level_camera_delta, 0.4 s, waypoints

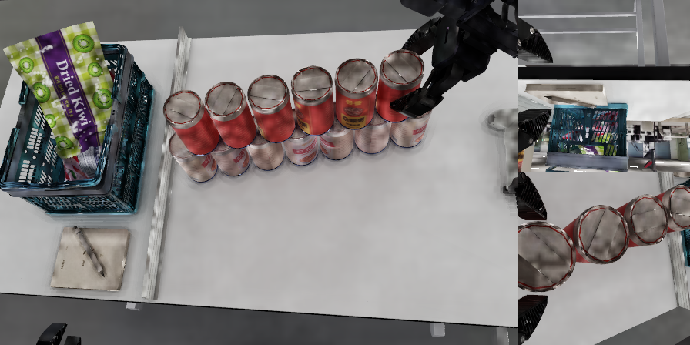R 116 671 419, -51 85 14, 25 0 97, 84. L -494 833 53, 7 31 95, 3 -95 30, 54. Camera 866, -15 91 38, 99 16 0

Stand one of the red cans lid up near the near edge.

R498504500500500500464 L500500500500501499501
